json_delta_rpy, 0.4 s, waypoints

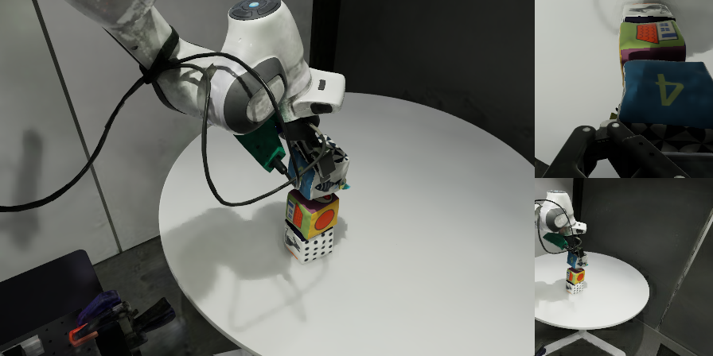R 607 61 233, 36 1 -93, 5 100 3, 70. Camera 192 -423 747, 41 64 -65, 84 -54 0

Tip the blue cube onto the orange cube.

{"arm": {"position": {"x": -3.9, "y": 0.6, "z": -20.9}, "rotation": {"roll": -3.3, "pitch": -3.3, "yaw": 2.8}, "grip": 0.34}}
